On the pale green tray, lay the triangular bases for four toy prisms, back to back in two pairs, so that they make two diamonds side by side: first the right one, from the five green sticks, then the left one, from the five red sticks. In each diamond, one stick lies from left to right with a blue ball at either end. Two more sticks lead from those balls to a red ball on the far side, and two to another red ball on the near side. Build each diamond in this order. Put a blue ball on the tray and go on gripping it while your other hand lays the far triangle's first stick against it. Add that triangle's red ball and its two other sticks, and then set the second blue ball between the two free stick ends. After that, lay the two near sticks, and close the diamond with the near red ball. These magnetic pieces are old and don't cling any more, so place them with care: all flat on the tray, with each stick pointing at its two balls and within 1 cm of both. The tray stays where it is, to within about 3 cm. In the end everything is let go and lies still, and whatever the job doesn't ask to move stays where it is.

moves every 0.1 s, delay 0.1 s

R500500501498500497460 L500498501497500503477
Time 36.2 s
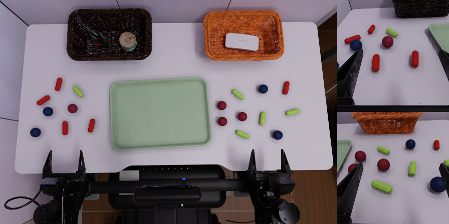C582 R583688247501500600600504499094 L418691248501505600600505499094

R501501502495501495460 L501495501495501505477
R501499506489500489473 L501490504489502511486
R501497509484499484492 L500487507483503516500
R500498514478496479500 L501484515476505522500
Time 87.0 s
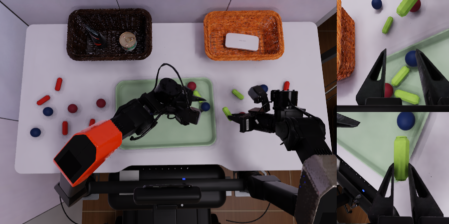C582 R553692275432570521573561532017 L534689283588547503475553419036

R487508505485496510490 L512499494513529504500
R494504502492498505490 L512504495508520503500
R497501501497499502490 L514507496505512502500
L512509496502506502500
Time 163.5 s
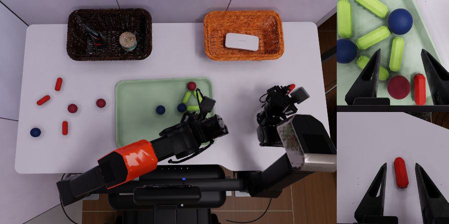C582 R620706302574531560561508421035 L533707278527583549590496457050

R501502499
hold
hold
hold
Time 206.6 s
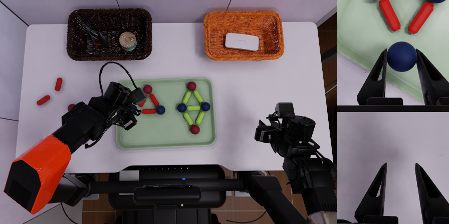C582 R584691270501582558600500499035 L472702284530592526555506416035

L504514501496501502490
L501508501
L500502501
hold
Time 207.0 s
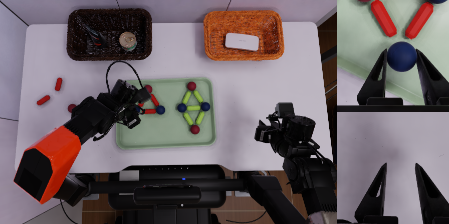C582 R584691270501582558600500499035 L473707284529593521553503415035

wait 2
L499505501499499501490
L499510501498499502490
L498516501497499503490
L498519501496499504490
L498517501496499503490
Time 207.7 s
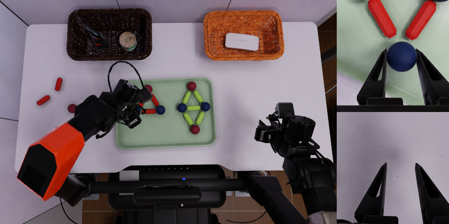C582 R584691270501582558600500499035 L473710284526595518552502415035

L499515501497500503490
L499509501
L499506501
L499503501
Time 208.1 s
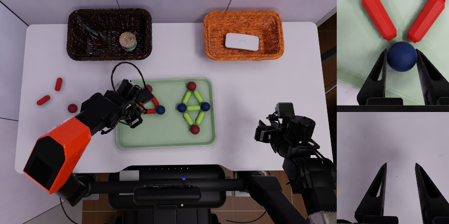C582 R584691270501582558600500499035 L473714284524596515552500415035

L499502501
hold
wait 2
L499500501500499500516
L499500501499499500516
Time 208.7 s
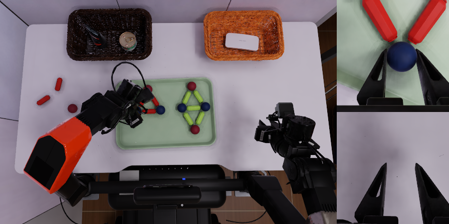C582 R584691270501582558600500499035 L473715284524596515552500415035

L499493501501500499514
L500485501504500498500
L500472500507500495500
L500462500509499493500
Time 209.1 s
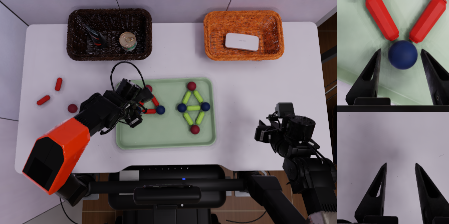C582 R584691270501582558600500499035 L473713285525595517553502415049

L492463503509497493500
L484469506507495495500
L467480512504490497500
L455487517502486498500
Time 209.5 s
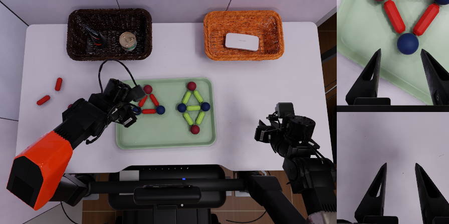C582 R584691270501582558600500499035 L469701287530591528557506418049

L441492521501482499500
L434493523501480499500
L431496524501479499500
L431498524501478499500
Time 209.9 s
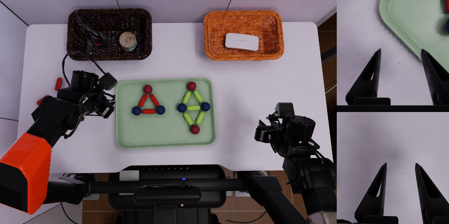C582 R584691270501582558600500499035 L447699295524590536574507433049

L431501524501478499500
L431504525501479499500
L431507526501479499500
L432510525500479499500
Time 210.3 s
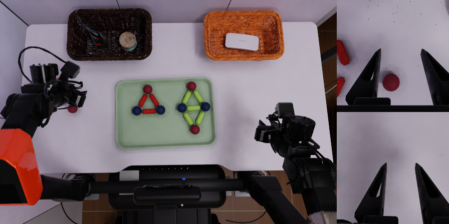C582 R584691270501582558600500499035 L421699303514590542590507457049

L441511522500482499500
L449512519500485499500
L466513513499490499500
L477515508497493499500
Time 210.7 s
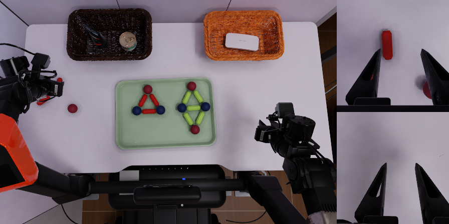C582 R584691270501582558600500499035 L399703311504589545597507477049

L490514504497497498500
L496512501497499498500
L499507500
L500503500
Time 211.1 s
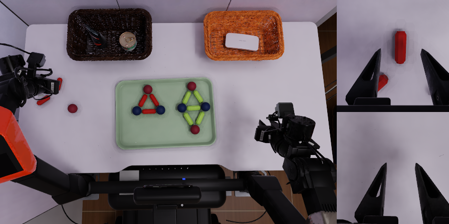C582 R584691270501582558600500499035 L395707312504591542598505481049

hold
hold
hold
L501506500498499499487
L501514500497499499487
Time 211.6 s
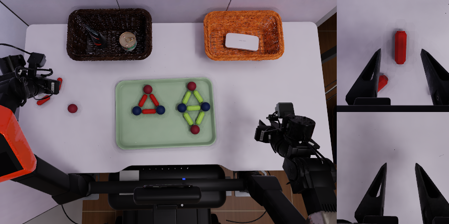C582 R584691270501582558600500499035 L395708312504591541598504481047

L501522500495500499492
L502526500493500498500
L502522499494500498500
L501516500495500499500
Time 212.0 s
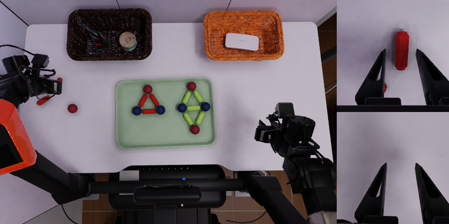C582 R584691270501582558600500499035 L395715312506593536598501482037

L501507500
L501502500
L502500500
hold
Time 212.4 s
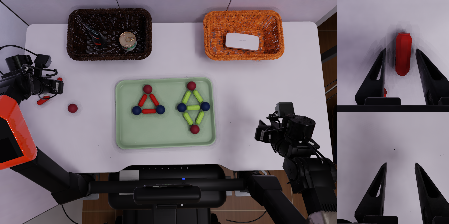C582 R584691270501582558600500499035 L395718312506594534598500482037

hold
hold
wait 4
L500500500500500500463
L500500500500500500463
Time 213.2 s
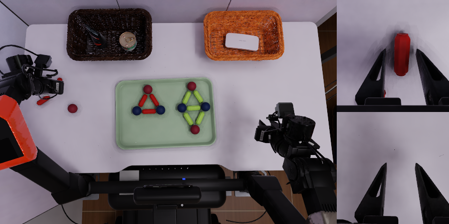C582 R584691270501582558600500499035 L395718312506594533598500482030

L500500500500500500477
L500501500500500500484
L500492500503500501484
L500484500504500501484
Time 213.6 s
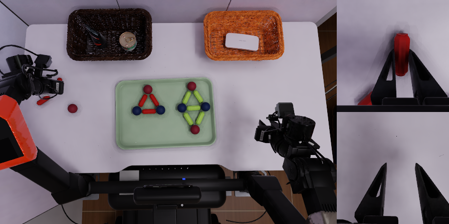C582 R584691270501582558600500499035 L395718312506594533598500482017

L500471500507500502490
L500461501510500503490
L508461498510501502490
L517466494508502502490
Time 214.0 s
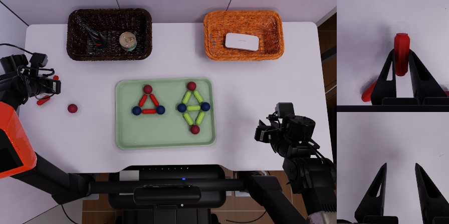C582 R584691270501582558600500499035 L396709312504591541598504482017

L535478485505504500490
L548486479502505499490
L562488473501507498490
L569488472501507498490
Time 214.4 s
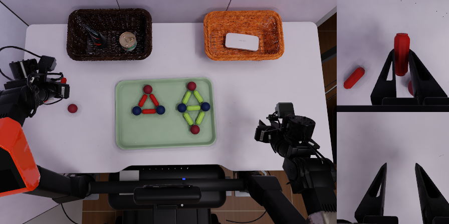C582 R584691270501582558600500499035 L410702307506590544598504479017

L573489470501508497490
L573490470501509497490
L573493469501509497490
L574496468501509497490
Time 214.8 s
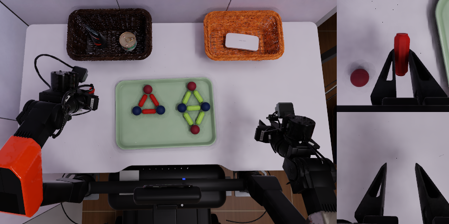C582 R584691270501582558600500499035 L437699296512590542596500472017

L574499468500510497490
L574501469500510497490
L573504470500509498490
L573507470500509498490
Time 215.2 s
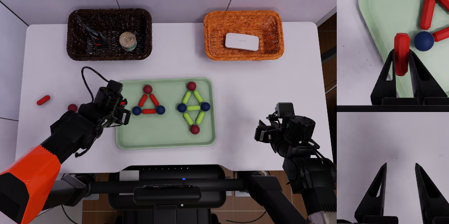C582 R584691270501582558600500499035 L465699285519589541593497463017

L563509474499508498490
L552510479499506499490
L533514487498504501490
L521518491497503503490
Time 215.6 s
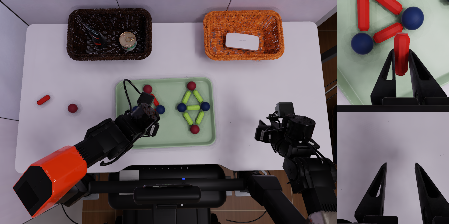C582 R584691270501582558600500499035 L487702276525589539590494456017

L509518497497501503490
L504515499498501503490
L501508500
L501503500
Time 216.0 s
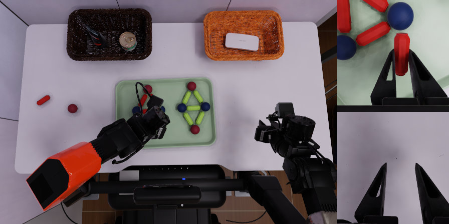C582 R584691270501582558600500499035 L490707275522591536589496455017

hold
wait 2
L500505501499500501490
L500510501498500502490
L499516501497500504490
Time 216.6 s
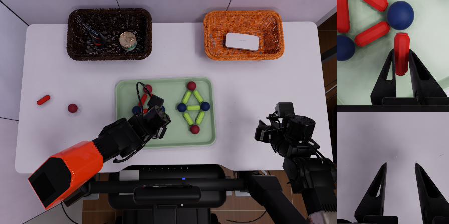C582 R584691270501582558600500499035 L490709275521591535589497455017

L499518501497500504490
L499516500497500504490
L499513501497500503490
L499509501
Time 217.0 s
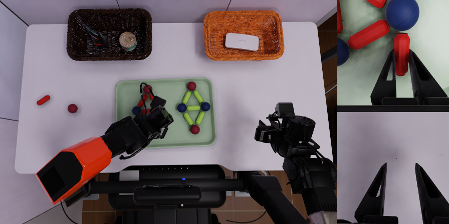C582 R584691270501582558600500499035 L491714274517593532589499454017

L499505502
L498502501
L499501501
hold
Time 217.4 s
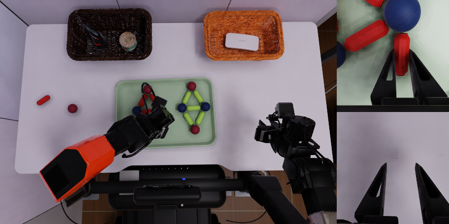C582 R584691270501582558600500499035 L491716275516594530589499454017

hold
hold
L499500501
L499500501
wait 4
L500500500500500501520
L500500500500500501520
L500492500501500498516
L500484500503500496500
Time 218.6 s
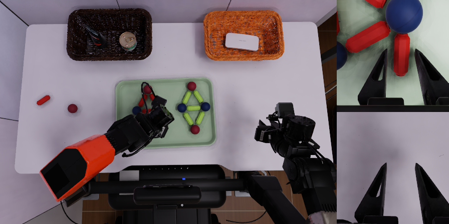C582 R584691270501582558600500499035 L490716275516594530589500455035

L500471500505500493500
L501461501507500491500
L493461502506501492500
L485466503505502495500
